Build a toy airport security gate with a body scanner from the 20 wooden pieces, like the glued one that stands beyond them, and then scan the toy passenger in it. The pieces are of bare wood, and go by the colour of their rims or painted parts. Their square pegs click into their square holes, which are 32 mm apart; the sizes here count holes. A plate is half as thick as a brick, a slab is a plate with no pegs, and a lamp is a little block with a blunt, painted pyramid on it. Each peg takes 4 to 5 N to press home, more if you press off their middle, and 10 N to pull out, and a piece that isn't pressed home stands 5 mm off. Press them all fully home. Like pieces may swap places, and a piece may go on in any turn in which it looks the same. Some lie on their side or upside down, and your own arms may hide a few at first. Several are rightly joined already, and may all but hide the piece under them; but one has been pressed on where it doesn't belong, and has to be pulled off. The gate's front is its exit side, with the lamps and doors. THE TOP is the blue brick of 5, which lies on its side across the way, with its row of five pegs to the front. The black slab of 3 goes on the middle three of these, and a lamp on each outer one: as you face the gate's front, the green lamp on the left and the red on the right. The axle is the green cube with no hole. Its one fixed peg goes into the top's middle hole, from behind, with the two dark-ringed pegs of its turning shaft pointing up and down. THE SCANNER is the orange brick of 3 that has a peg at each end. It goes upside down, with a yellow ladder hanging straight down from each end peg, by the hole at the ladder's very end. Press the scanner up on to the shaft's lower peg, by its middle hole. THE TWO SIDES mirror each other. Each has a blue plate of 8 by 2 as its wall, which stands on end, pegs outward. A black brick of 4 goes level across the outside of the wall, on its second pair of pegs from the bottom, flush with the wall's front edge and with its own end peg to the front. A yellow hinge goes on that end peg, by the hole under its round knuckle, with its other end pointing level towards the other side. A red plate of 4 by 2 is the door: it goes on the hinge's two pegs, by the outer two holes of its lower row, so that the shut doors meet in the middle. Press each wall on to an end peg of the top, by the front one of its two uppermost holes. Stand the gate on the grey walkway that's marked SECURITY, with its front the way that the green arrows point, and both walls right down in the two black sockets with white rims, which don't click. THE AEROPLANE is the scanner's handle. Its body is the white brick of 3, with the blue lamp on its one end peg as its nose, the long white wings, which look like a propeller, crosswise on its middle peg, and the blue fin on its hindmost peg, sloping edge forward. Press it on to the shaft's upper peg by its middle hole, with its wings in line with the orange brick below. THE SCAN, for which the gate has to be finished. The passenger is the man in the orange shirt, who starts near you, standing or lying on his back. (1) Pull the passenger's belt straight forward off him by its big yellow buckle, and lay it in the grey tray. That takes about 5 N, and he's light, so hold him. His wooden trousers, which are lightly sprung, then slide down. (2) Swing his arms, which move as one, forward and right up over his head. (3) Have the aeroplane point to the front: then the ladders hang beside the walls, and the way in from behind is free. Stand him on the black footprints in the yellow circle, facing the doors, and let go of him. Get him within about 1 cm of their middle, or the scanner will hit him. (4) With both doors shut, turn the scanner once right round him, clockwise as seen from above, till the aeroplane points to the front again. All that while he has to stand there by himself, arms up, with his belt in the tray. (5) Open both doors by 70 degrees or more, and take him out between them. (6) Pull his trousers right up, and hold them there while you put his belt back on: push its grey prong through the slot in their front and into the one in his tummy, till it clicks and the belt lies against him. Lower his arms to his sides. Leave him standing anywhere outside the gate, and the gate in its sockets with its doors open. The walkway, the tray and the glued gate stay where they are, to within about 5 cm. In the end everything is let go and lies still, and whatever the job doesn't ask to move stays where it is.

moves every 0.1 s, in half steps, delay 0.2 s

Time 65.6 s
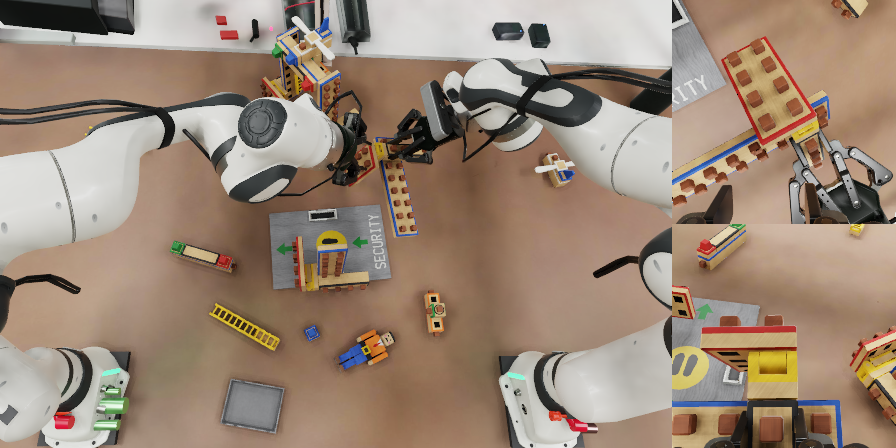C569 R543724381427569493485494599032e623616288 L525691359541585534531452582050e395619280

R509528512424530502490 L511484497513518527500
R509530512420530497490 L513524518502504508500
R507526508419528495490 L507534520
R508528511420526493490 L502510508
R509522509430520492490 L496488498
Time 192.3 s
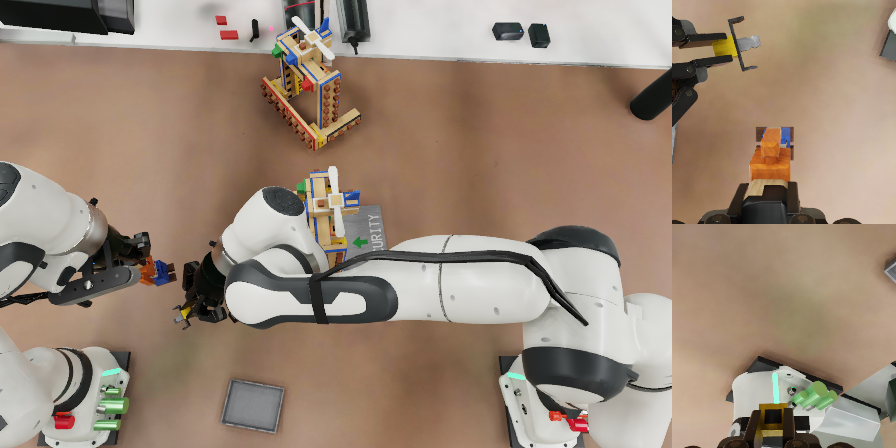C569 R437723277451580465559501419019e579631270 L414698303506600505405507469029e327629215

R534572387496454495490
R540578397492450498490
R545582404488448501490
R552594421482442504490
R556600435477438508490
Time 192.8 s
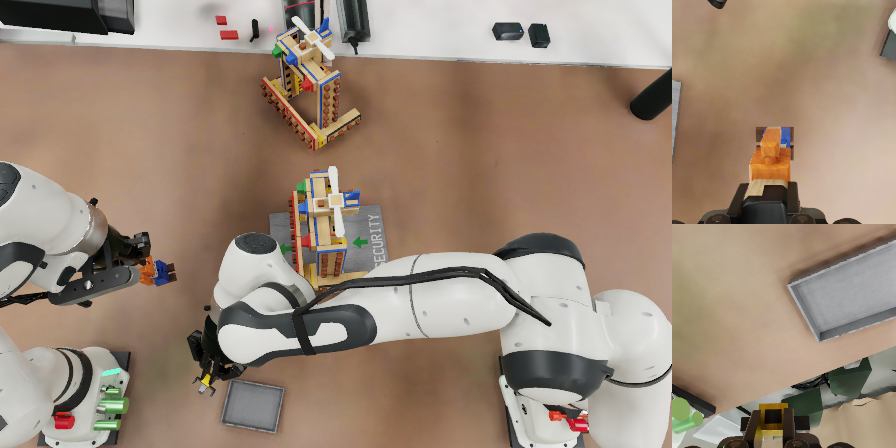C569 R447743247474578443588496454019e572640272 L414698303506600505405507469029e327629215

R547594473474444511490
R538586500474452511490
R520562513483470507490
R507548508492486502490
R498538499
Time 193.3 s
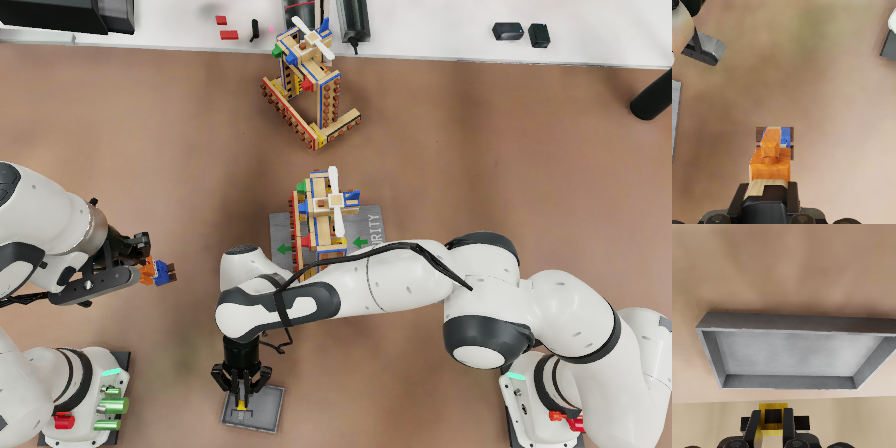C569 R459767240499562421600499498019e563662280 L414698303506600505405507469029e327629215

R500534496
R499524502
R501510503
hold
hold
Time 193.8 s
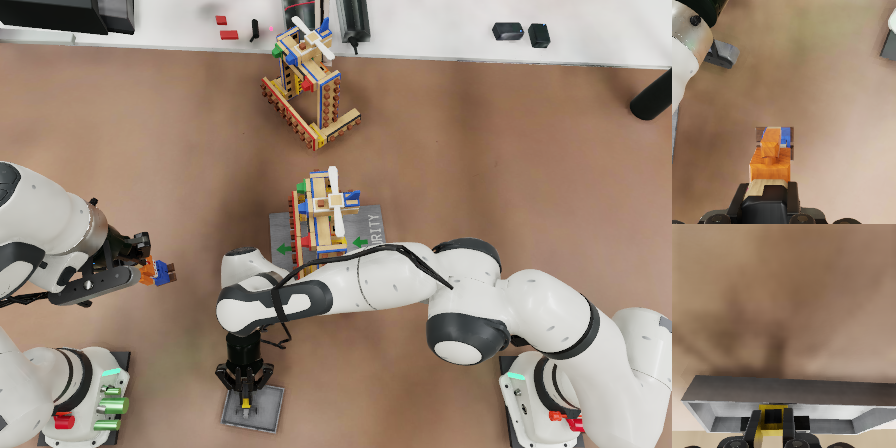C569 R459774239500561421600501500019e561671281 L414698303506600505405507469029e327629215

R504502502
hold
hold
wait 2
R500500500500500500520 L514514512491496500490
R500500500500500500520 L526530523483490498490
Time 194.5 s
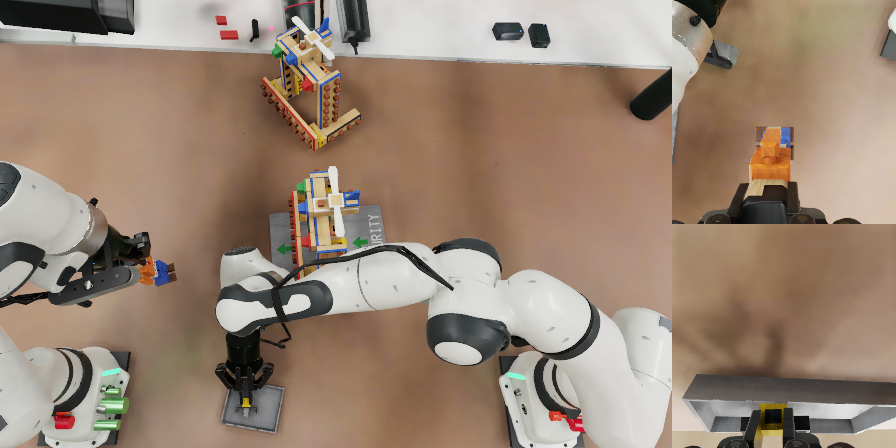C569 R459774240500562421600500500019e561671281 L414698303506600505405507469029e328627216

R499486518500500500520 L510556507469484495490
R499472536500500500512 L485566478463480493490
R508454552510488515463 L468546462473486495490
R517448552520476531461 L471524469486492497490
R523452533533462548464 L487504482496496500490
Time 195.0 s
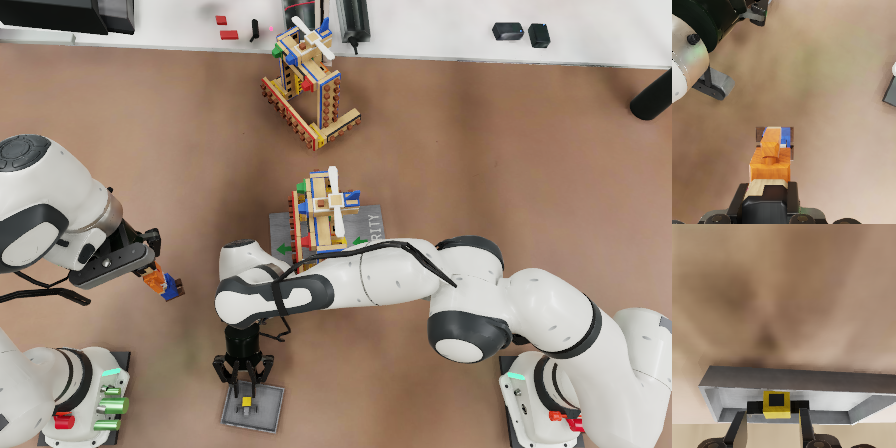C569 R459769247500563423600505504035e563665281 L413711301511598483410502456029e333622222

R525464520541452559475 L495500493
R519472515544446558485
R512470516544442553494
R503468520545438547500
R499468518547438544500
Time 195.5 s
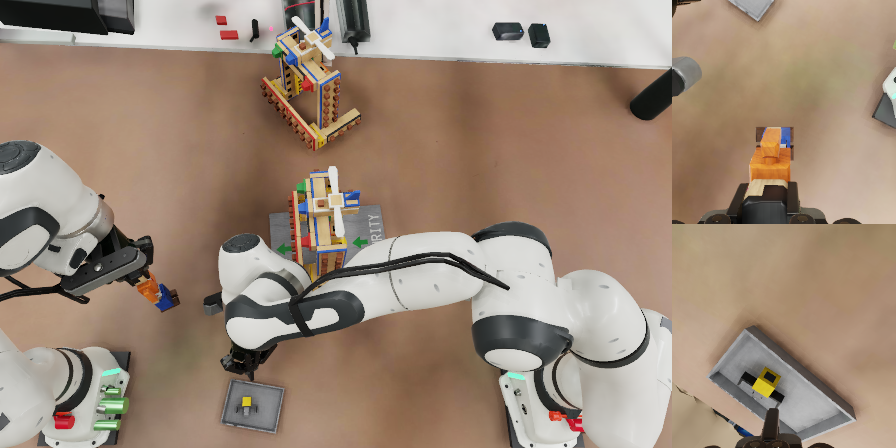C569 R462758254494584446579538549000e571645278 L411712299511598481411502455029e332623220

R495468518550436538500
R491466520550432534500
R486466522552432526500
R479466523554432522500
R472466521557430517500
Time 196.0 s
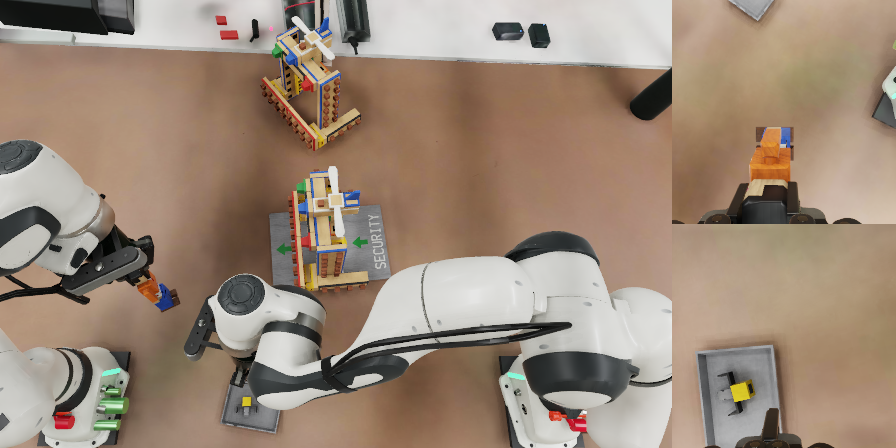C569 R460746259483597484510518598000e578631267 L412712299511598481411501454029e332623221

R471466521557430513500
R463466526557432504500
R459464526559432500500
R453462524563434493500
R449464523563436489500
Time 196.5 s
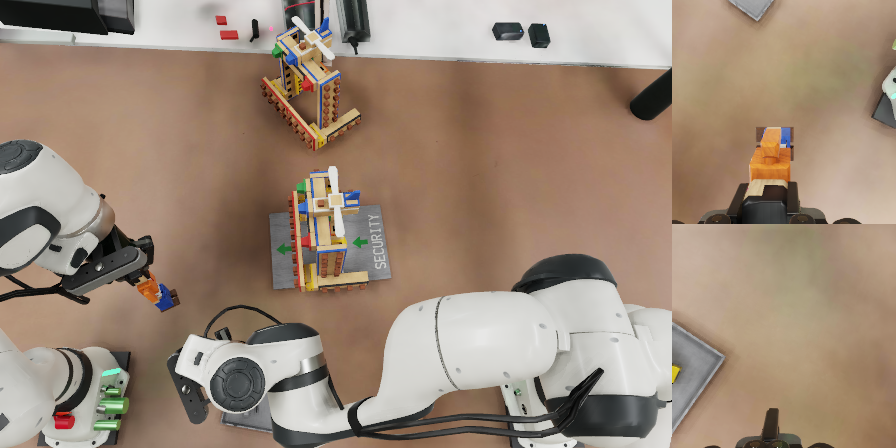C569 R451736265473594521447467578000e578628258 L412712299511598481411501454029e332623221

R444466524564440482500
R438464526563440480500
R434464526565444472500
R430462524566448470500
R420462523567454464500
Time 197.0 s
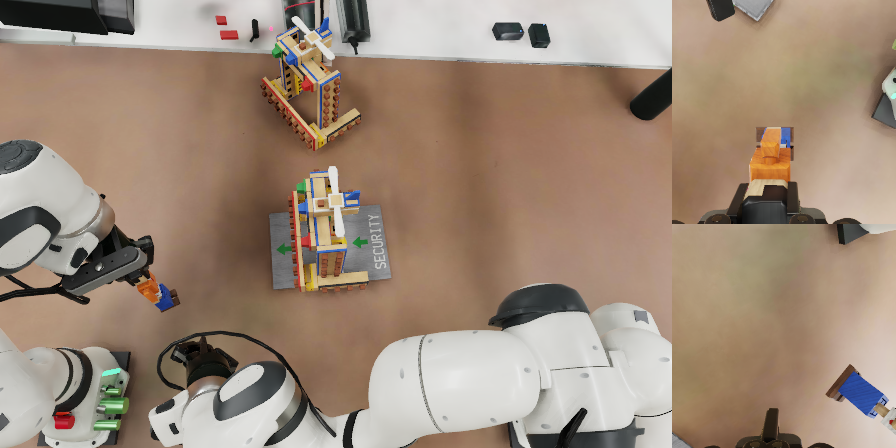C569 R438727270466578552414452515000e572634250 L412712299511598481411501454029e332623221

R414462524567456461500
R416468530558464463500
R420476527552470467500
R447494531529484479500
R467512528510496494500
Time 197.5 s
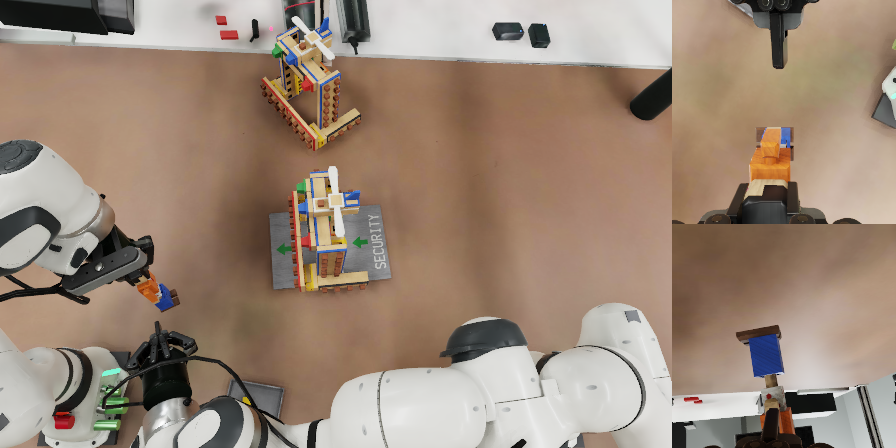C569 R417717278461549578410497456000e561652243 L412712299511598481411501454029e332623221

R488510518
R493504505
R499502493
R501504494
R501504498
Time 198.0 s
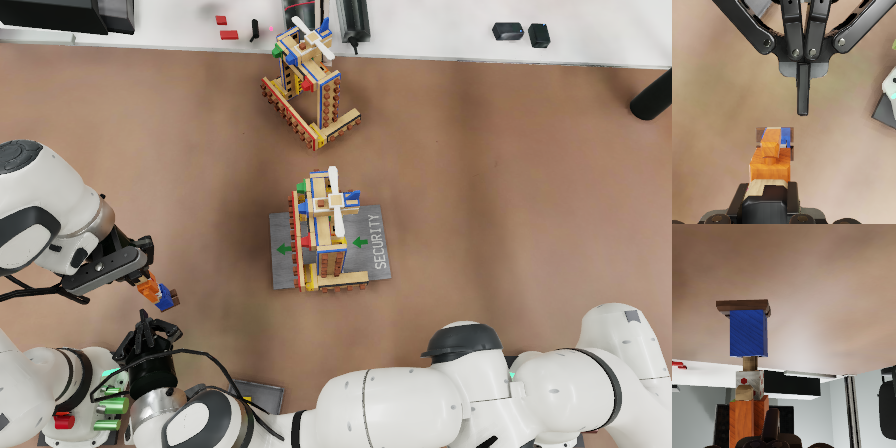C569 R413718282460546579411501455000e557661243 L412712299511598481411501454029e332623221

R500506500
R500504500
hold
hold
hold
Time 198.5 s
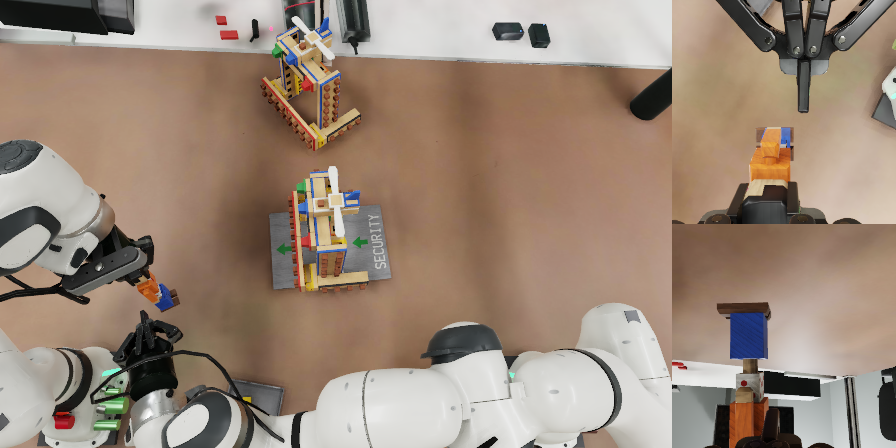C569 R413718282461547579411501455000e557662243 L412712299511598481411501454029e332623221

hold
R493508512
R484514525
R487520536
R497520535
R521512525
R538504518
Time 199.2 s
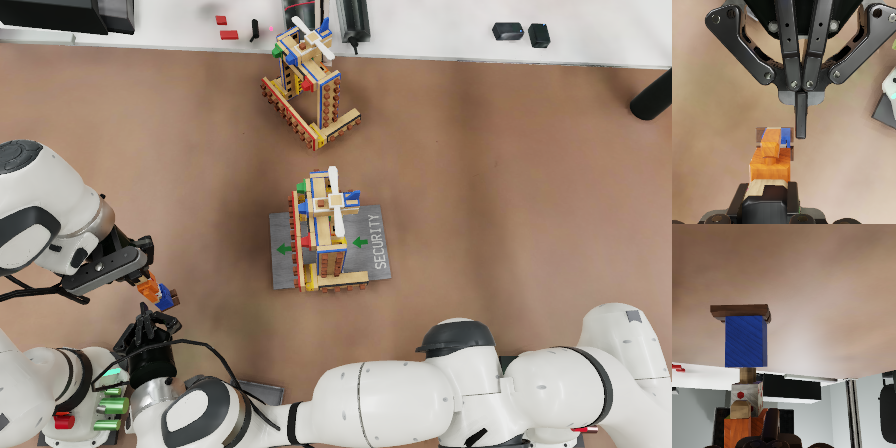C569 R411722288461547579411502455000e557663245 L412712299511598481411501454029e332623221

R546494520
R542486523
R532474524
R528468524
R517458518
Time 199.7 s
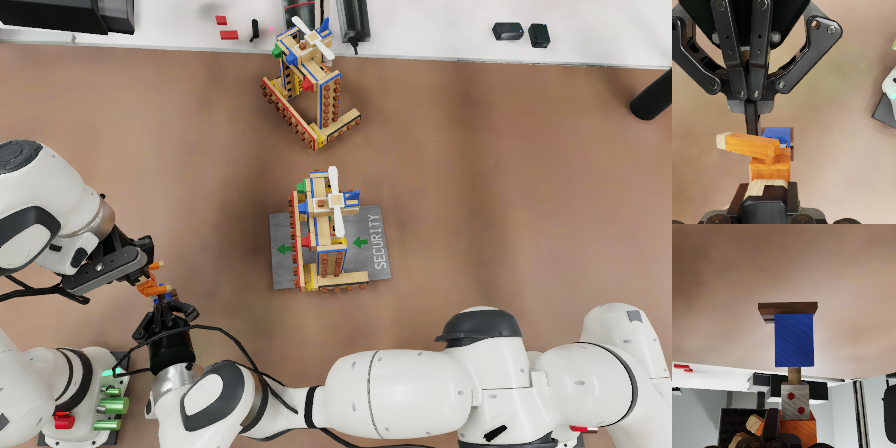C569 R420720293461547579411502455000e561652247 L412712299511598481411501454029e332623221

R509456516
R495456509
R486460504
R479470498
R480482496
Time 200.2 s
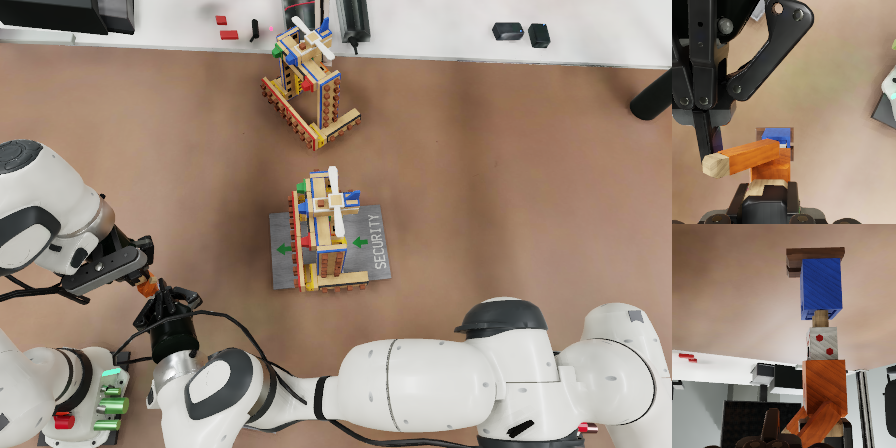C569 R422710297460547579411501455000e564645249 L412712299511598481411501454029e332623221

R480490496
R481490494
R488492496
R496498500
R496498498
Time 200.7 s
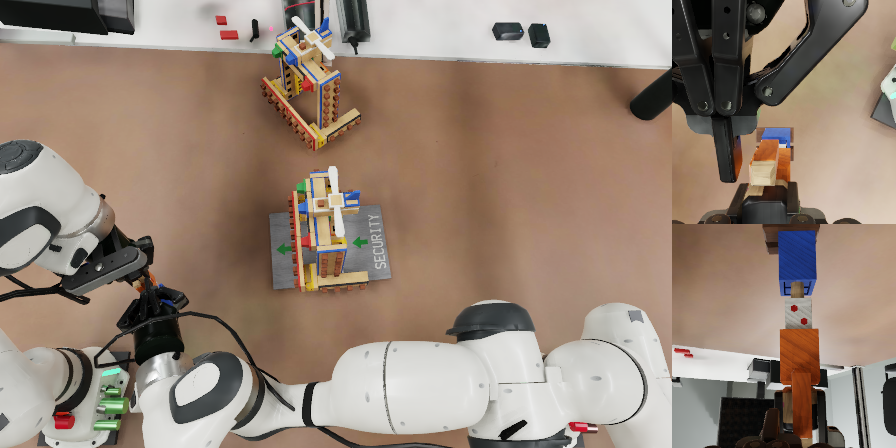C569 R417706296461547579411502455000e563648248 L411712299511598481411501455029e332623221

R496498498
R496498498
R496498498
R496498498
R496498498
R510488485 L512490516499484502490
R521480473 L521482532497470505490
R544468465485506519540 L539464562497446510490
R564468478471518537540 L546458575494426515490
R578474515454528555540 L547450582494416515490
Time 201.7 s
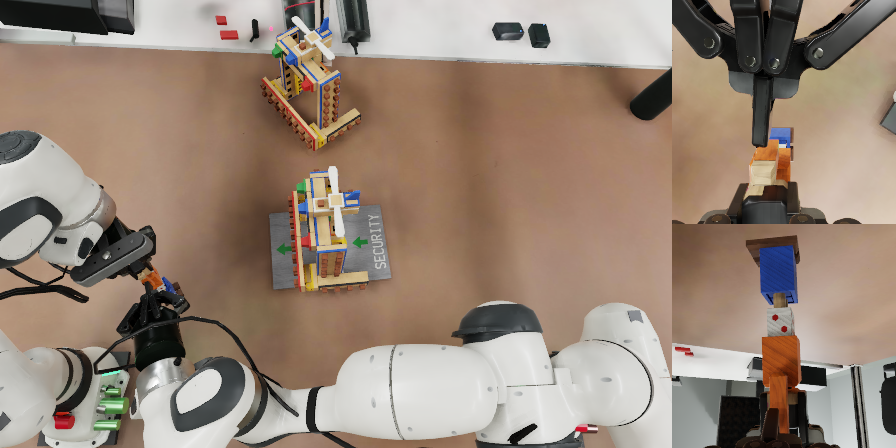C569 R420703292460547578410498456002e565644248 L415709304512598482421499439029e336621223

R577482535443534567540 L543448580494412515490
R572488543441536568540 L540446578494410515490
R566486538439538567531 L537446575492408514490
R559484534437540562522 L529446564492408511490
R555486537436540559512 L521446554492410511490
